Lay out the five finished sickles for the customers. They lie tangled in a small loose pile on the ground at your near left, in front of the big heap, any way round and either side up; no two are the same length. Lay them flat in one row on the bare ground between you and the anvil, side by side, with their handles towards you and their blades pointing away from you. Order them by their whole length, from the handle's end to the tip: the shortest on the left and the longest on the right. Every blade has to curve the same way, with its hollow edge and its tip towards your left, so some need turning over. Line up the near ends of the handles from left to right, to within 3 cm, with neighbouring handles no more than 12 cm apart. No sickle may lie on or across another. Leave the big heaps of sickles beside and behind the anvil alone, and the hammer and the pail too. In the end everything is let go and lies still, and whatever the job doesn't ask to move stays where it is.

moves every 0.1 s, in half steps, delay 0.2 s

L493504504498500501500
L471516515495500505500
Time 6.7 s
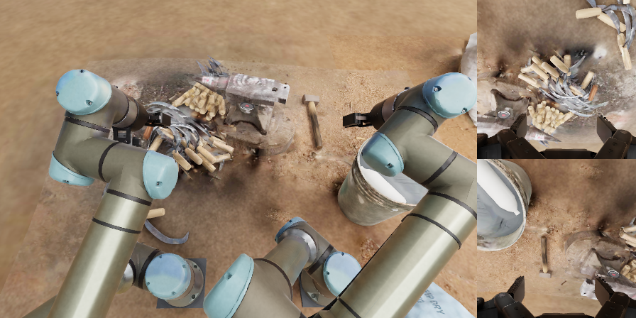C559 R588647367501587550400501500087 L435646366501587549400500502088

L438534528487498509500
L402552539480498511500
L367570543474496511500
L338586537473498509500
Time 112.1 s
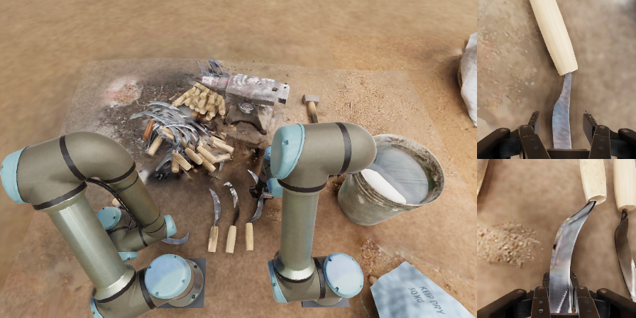C559 R525784360488596476401489505026 L392787334505597522570481569058

L500528506
L500528506
L501516504
L499506502
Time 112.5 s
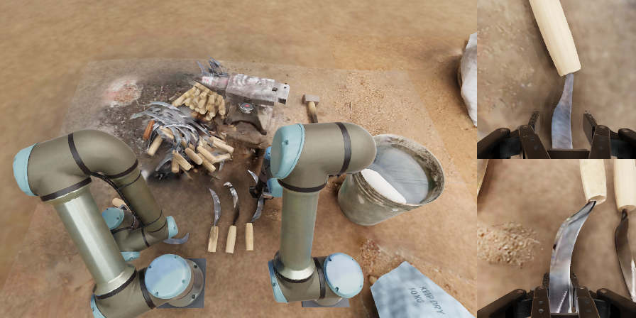C559 R525785360488596476401489505026 L393792335505597522570481569058

R500500500500500500517 L500498500500500500460
R500500500500500500517 L500500500500500500460
R500500500500500500517 L499498502502500501460
R500500500500500500512 L499498502502500501460
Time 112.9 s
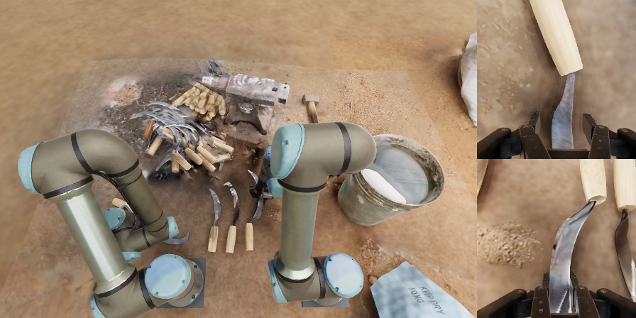C559 R525785360488596476401489505031 L393793335505597522570481569040

L500500500500500500475
L501500498500500500475
L500500500500500500475
hold
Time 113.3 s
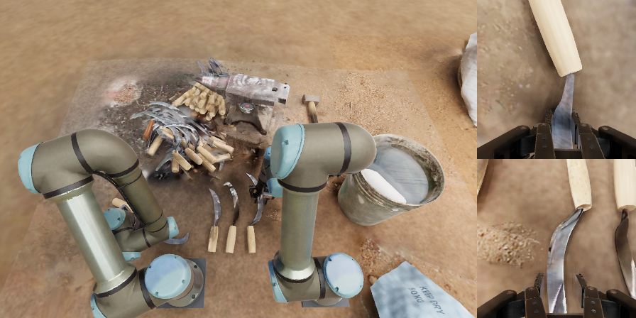C559 R525785360488596476401489505043 L393793335505597522570480569025

hold
hold
hold
R500452500517500499515 L500472500
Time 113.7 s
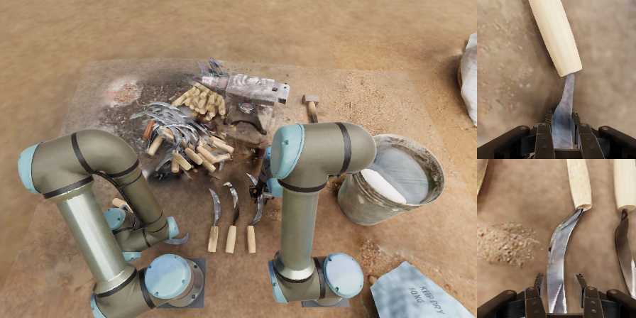C559 R525785360488596476401489505043 L393793335505597522570480569025

R499404502533500495515 L500446500
R506368508543500494514 L500412500500488500490
R509370513543500494500 L500402500500478500490
R515370515543500494500 L500384500500464500490
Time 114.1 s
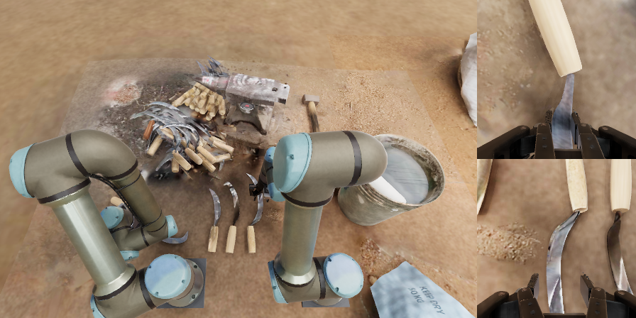C559 R525774361490599488401490504056 L393787335505597522569480570025

R513370514543500494500 L500376500500460500490
R513370512543500494500 L500370500502456501490
R513370512543500494500 L500370500502456501490
R513370512543500494500 L500372500502456501490
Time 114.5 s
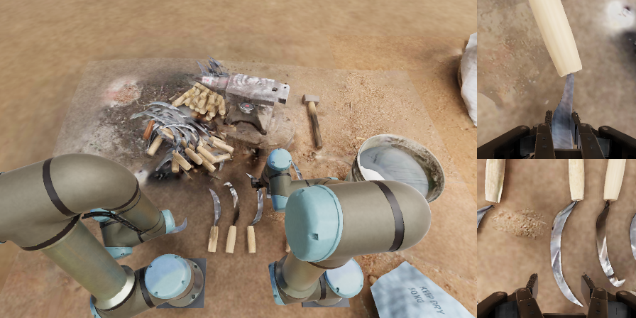C559 R527750363493599516400493501057 L393766335500597523552480583025

R513368514541500493500 L499370502500456500490
R513370512541500493500 L500370500500456500490
R513370512543500494500 L500370500500454500490
R514370510531500494500 L500370500502454501490
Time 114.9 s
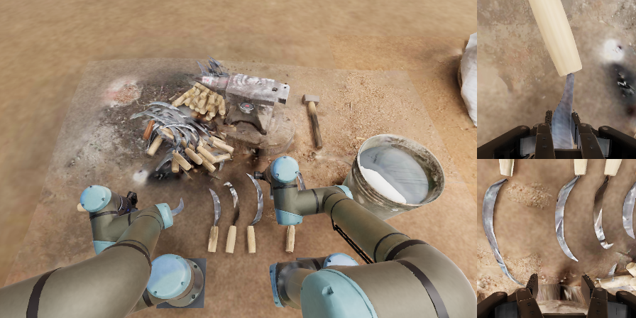C559 R530726366497591542400497500057 L393742335494597522526480594025

R512370510518498497500 L501372502502456501490
R512368510 L502388501502462501490
R514372510 L500404500500468500490
R509418507 L500448500500482500490
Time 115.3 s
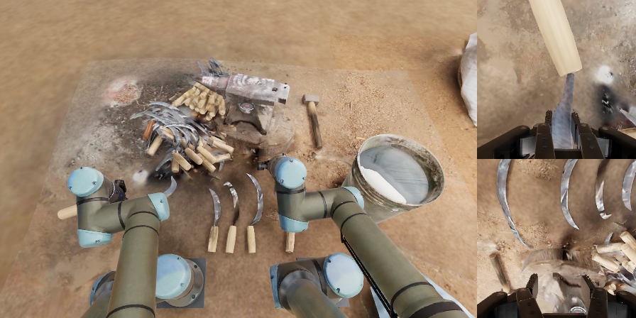C559 R532702368500582557400500499057 L393719335488597520499480598025

R503466503 L499478502500492500490
hold
hold
hold
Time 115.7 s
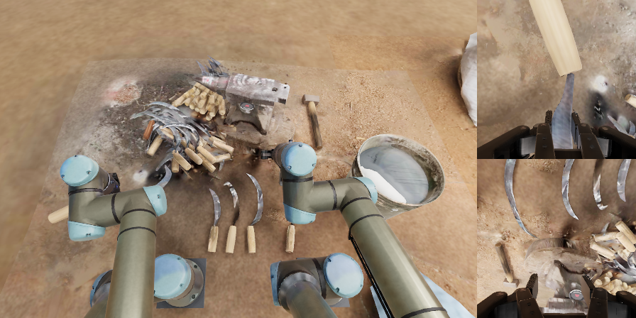C559 R534689369500582557400500499057 L393710335486597519488479597025

R502472501
R505446504
R510408507
R512394508
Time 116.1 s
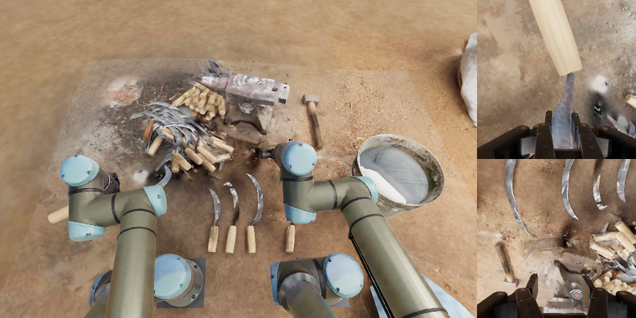C559 R534686369500582557400500499057 L393710335486597519487479597025

R514382508
R514384508
R514384508500502500500
R514382508
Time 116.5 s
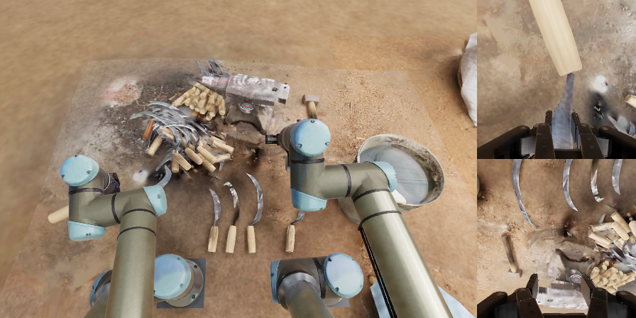C559 R536667371500582557400500499057 L393710335486597519487480597025

R512400508
R510416507
R505456504
R502482501
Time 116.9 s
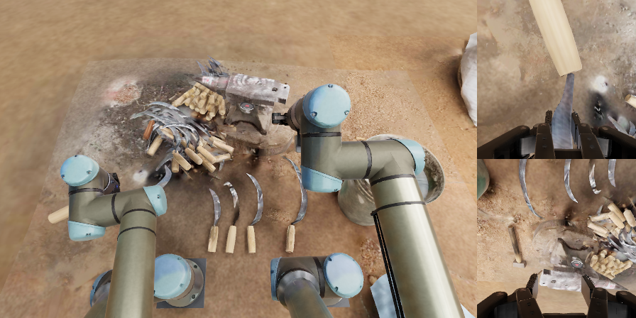C559 R538647372500582557400500500057 L393710335486597519487480597025

hold
hold
hold
hold
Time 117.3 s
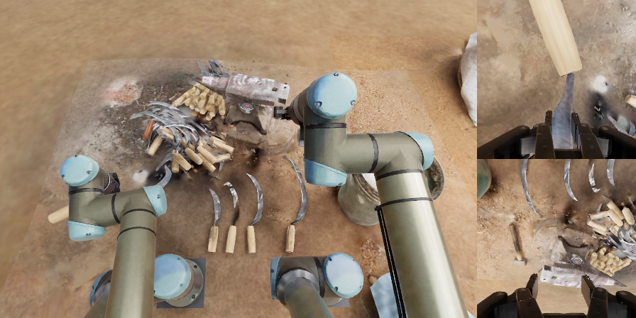C559 R539643372500582557400500500057 L393710335486597519487480597025

L522482502500490500490
L546466507500480500490
L575444513502468501490
L587436514500462500490
L595428517500460500490
L595428517500460500490
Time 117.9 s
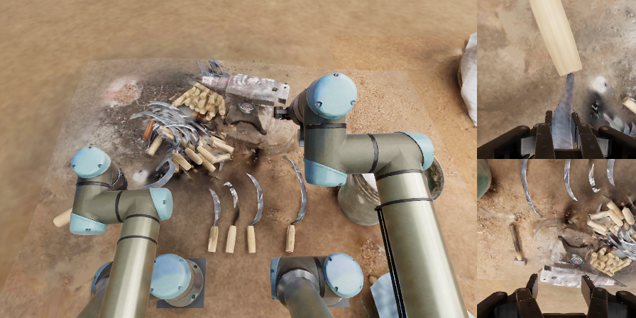C559 R539643372500582557400500500057 L402703336483597516474480594025

L583438515502464501490
L570448511502468501490
L538472507500482500490
L516488502500494500490
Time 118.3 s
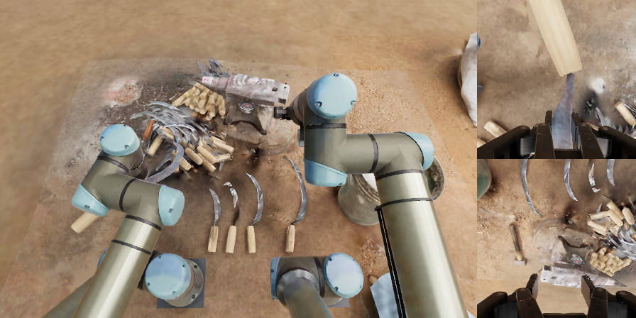C559 R539643372500582557400500500057 L419691339479597512452480585025

hold
hold
hold
hold
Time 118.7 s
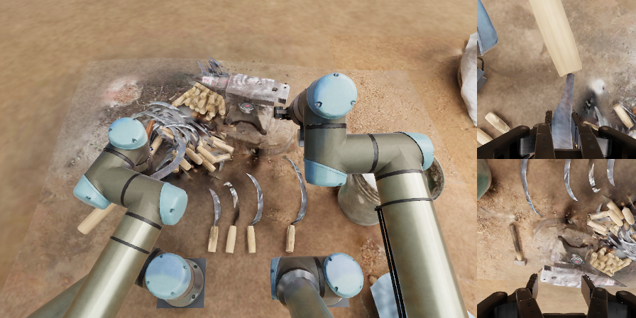C559 R539643372500582557400500500057 L422688340479597511447479582025

L505502505
L517506519501496498490
L540512542501492498490
L565518564501488496490
L589526581501486496490
L611540592502484494490
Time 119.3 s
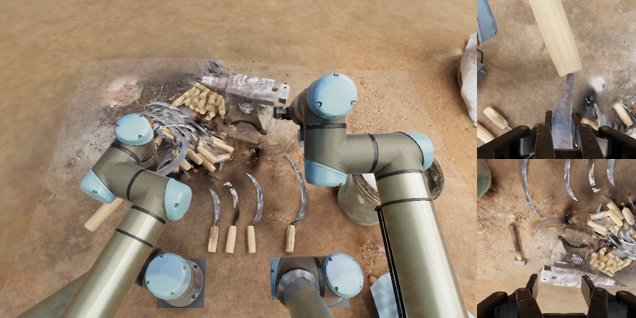C559 R539643372500582557400500500057 L426690344479597510445480581025

L633554596502482494490
L654568596502478494490
L672582588502476494490
L688598578502474494490
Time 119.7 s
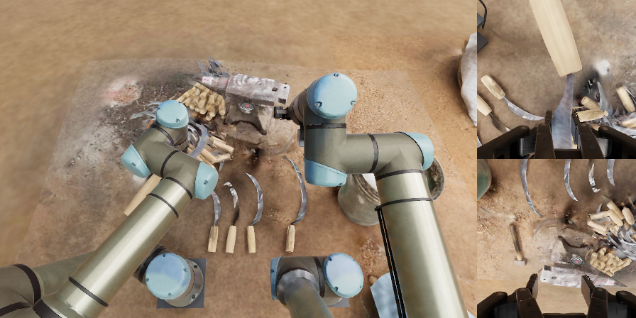C559 R539643372500582557400500500057 L447698361481598509436481574025

L697614560502474494490
L701628540501474496490
L699640517501474496490
L692648496501474498490
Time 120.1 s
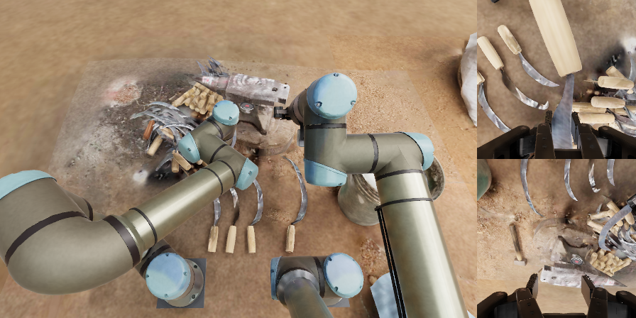C559 R539643372500582557400500500057 L482716375483598508424482562025

L679652478501476498490
L662652463500476500490
L641646451500478500490
L620636445500480500490
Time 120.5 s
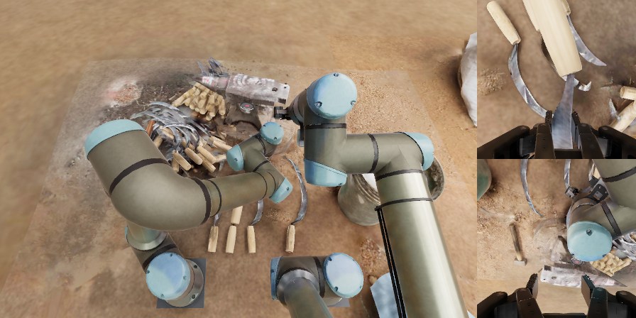C559 R539643372500582557400500500057 L517743374484599506415483549025

L594618446500484500490
L572598452500486500490
L551574460500490500490
L530546475500494500490
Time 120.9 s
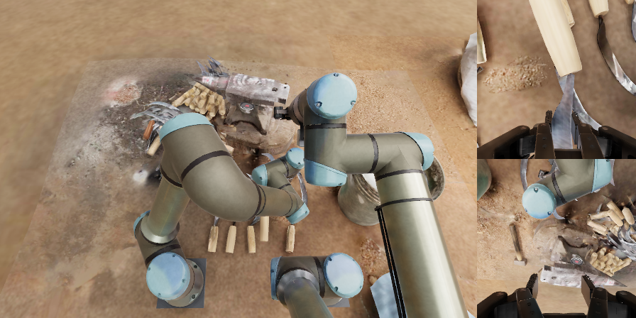C559 R539643372500582557400500500057 L538767364483598504409483538025

L513520489
L505506497
hold
hold
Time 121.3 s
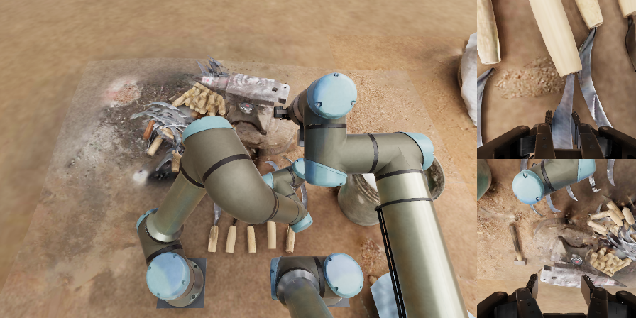C559 R539643372500582557400500500057 L543775360483598504408483535025

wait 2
L500510500
L500520500501500498490
L500528500499498496490
L498528499
L498528499
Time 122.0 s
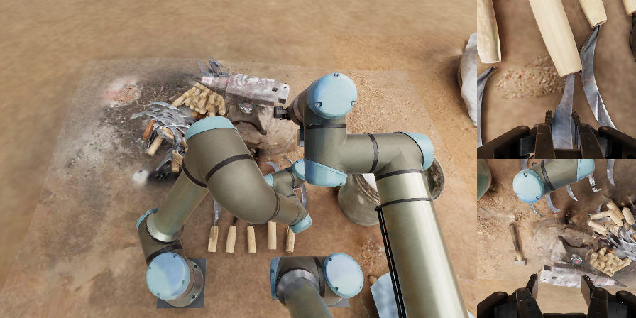C559 R539643372500582557400500500057 L543778360484599504408484535025

L496528499499500498490
L498528499
L496528499499500496490
L498518501
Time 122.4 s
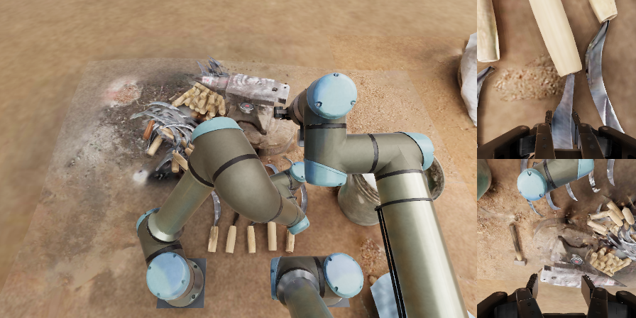C559 R539643372500582557400500500057 L543782360486599503407486535025

L496508501
L498500501500500500517
L498500499500500500517
L498500499500500500517
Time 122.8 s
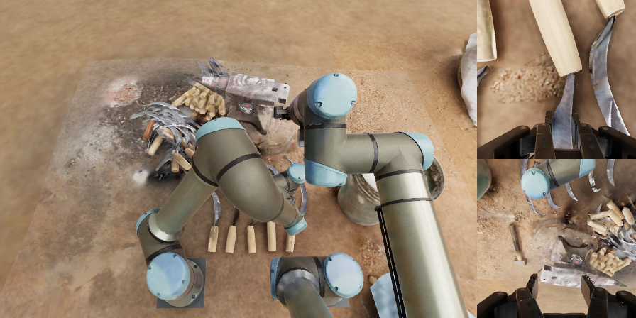C559 R539643372500582557400500500057 L543785360488599503407487534025

L498500499500500500510
hold
hold
hold
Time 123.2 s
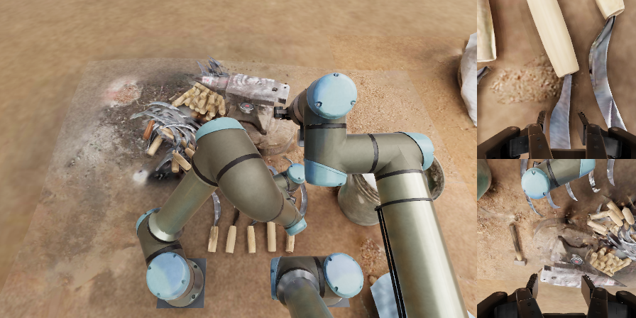C559 R539643372500582557400500500057 L543785360488599503407487534042

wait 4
L500476500
L500452500
L498432501500500500540
L496430501499500502540
L488416499499500502540
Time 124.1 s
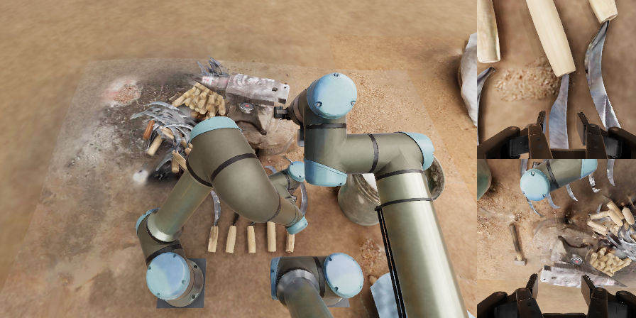C559 R539643372500582557400500500057 L543780360488599503407487535043

L484402499500500500531
L481390501501500498518
L479388500500500500505
L477386500
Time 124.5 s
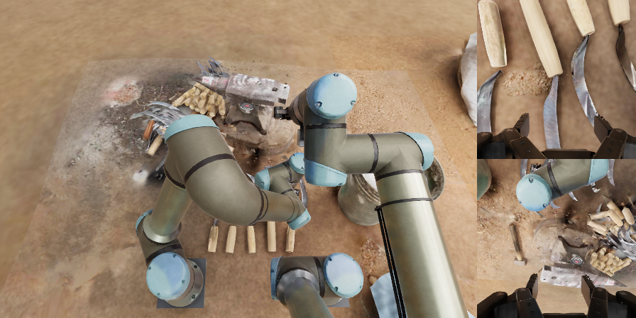C559 R539643372500582557400500500057 L540761360487599503407487535087

L479386500
L483402501
L485418500
L491456502
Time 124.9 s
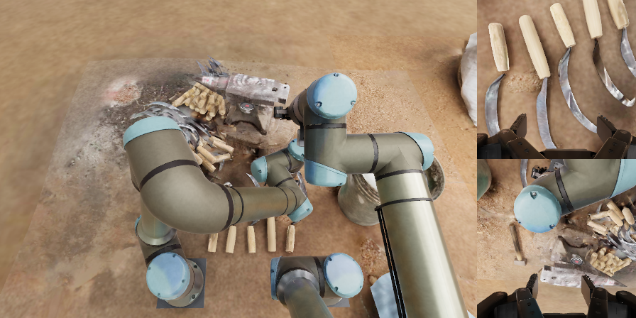C559 R539643372500582557400500500057 L537743359487599502407487535088

L498482501
hold
hold
hold
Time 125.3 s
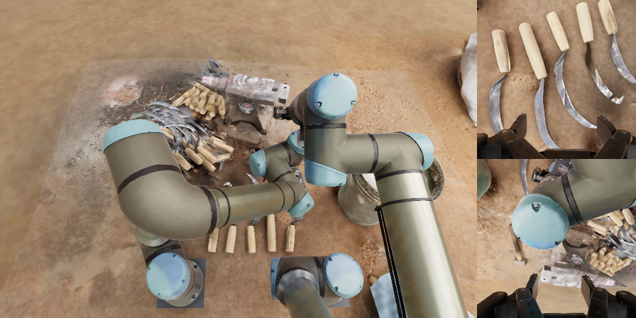C559 R539643372500582557400500500057 L535735360487599502407487535088

hold
hold
hold
hold
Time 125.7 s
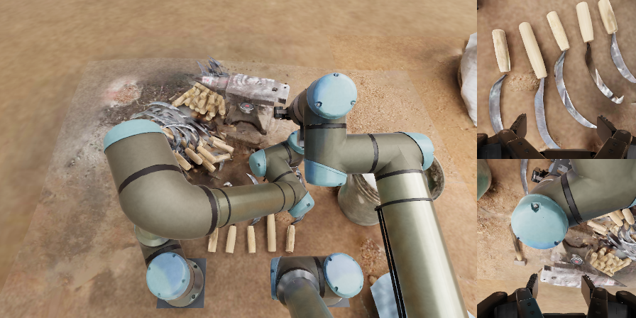C559 R539643372500582557400500500057 L535735360487599502407487535088

hold
hold
hold
hold
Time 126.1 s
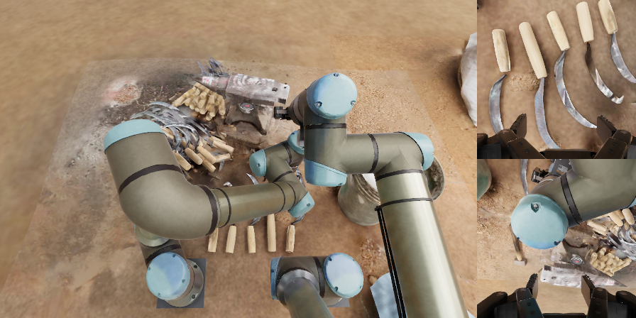C559 R539643372500582557400500500057 L536735360487599502407487535088

hold
hold
hold
hold
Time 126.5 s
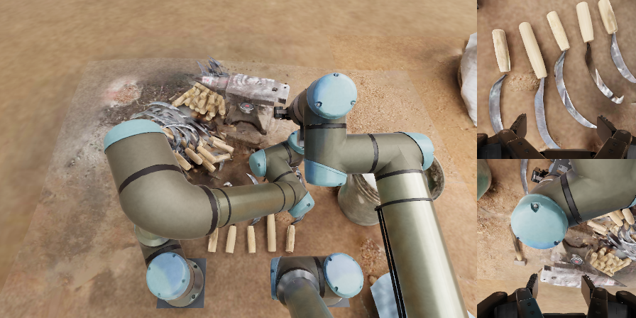C559 R539643372500582557400500500057 L536735360487599502407487535088

done
